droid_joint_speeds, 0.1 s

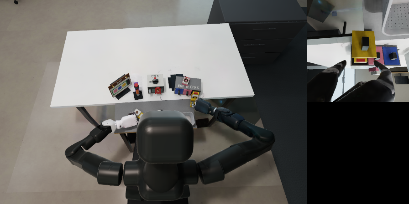R joints -51 -74 76 -11 -77 -1 -16, 454 -276 94, 74 -6 -67, 9 100 1, 55, tips 1 86 170, 0 156 180, -12 94 122, -29 102 125, -46 106 121. L joints -27 50 -50 -6 108 -8 32, 400 143 35, 82 -25 -51, -25 -97 7, 72, tips -4 90 160, -4 181 158, 11 110 106, 31 106 108, 49 108 108. Camera -92 20 1174, 46 0 -89, -2 -100 -1

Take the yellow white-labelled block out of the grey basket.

[0.00, 0.00, 0.00, 0.00, 0.00, 0.00, 0.00, 0.35, 0.000, 0.000, 0.000, 0.000, 0.000, 0.000, 0.000, 0.000, 0.000, 0.000, 0.000, 0.000, 0.000, 0.000, 0.000, -0.44, 0.00, -0.26, 0.45, 0.10, -0.27, 0.75, 0.13, 0.000, 0.000, 0.000, 0.000, 0.000, 0.000, 0.000, 0.000, 0.000, 0.000, 0.000, 0.000, 0.000, 0.000, 0.000]
